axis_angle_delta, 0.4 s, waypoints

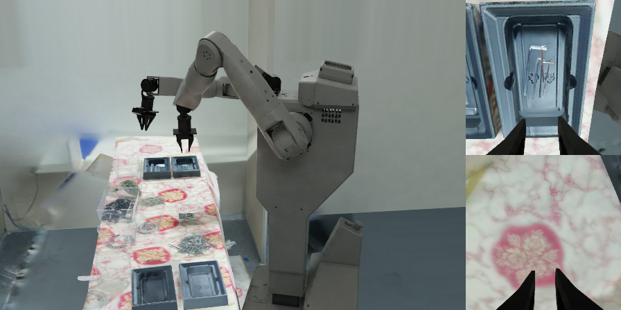R 752 -253 127, 12 19 -97, 98 -15 9, 18. L 485 -61 100, 1 -5 -100, -94 -34 1, 29. Base. Head 22 56. Camera -176 2013 866, 20 -92 -34, -98 -21 0

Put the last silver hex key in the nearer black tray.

right position: 0.0 0.0 0.0; rotation: -0.19 0.98 -0.07 0.1; gripper: 1.8
left position: 0.0 0.1 3.3; rotation: -0.53 -0.85 0.04 0.9; gripper: 3.0
base: 0.0 0.0 0.0
head: 0.0 0.1
